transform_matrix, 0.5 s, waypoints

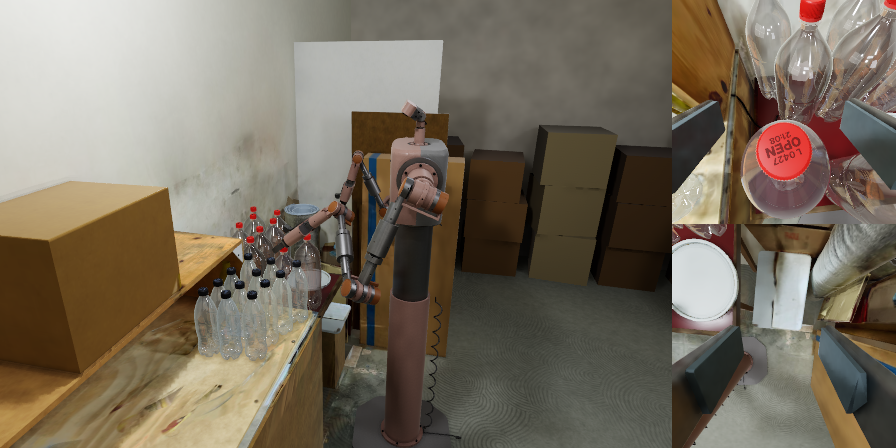R 365 -419 298, 28 -1 -96, -4 -100 0, 52. L 524 209 348, 76 -15 -63, -21 -98 -2, 78. Camera 79 1767 1026, 13 -93 -34, -99 -14 0
right matrix: 0.959 -0.039 0.279 0.365 -0.039 -0.999 -0.007 -0.419 0.279 -0.004 -0.960 0.298; gripper: 0.052
left matrix: 0.614 -0.209 0.762 0.524 -0.146 -0.978 -0.151 0.209 0.776 -0.019 -0.630 0.348; gripper: 0.078

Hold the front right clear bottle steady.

left matrix: 0.306 -0.192 0.932 0.525 -0.064 -0.981 -0.181 0.208 0.950 -0.004 -0.313 0.335
